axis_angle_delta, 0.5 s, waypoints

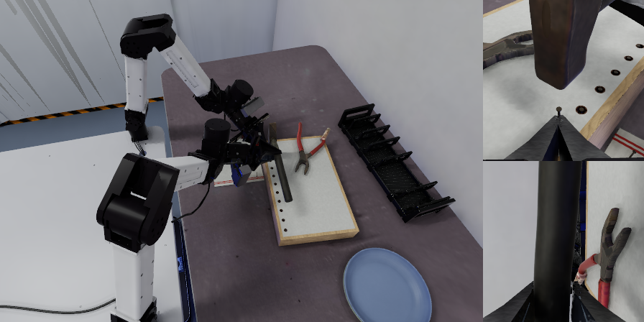R 403 20 134, 97 -10 -20, -19 9 -98, 21. L 399 97 71, 48 -79 -37, -85 -52 1, 0. Camera 209 -374 719, 13 55 -82, 97 -23 0

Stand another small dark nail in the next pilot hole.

right position: 0.1 0.0 -0.3; rotation: -0.78 0.63 -0.02 0.2; gripper: 0.0
left position: -0.1 0.1 -1.1; rotation: 0.06 -0.63 -0.77 0.3; gripper: 0.0
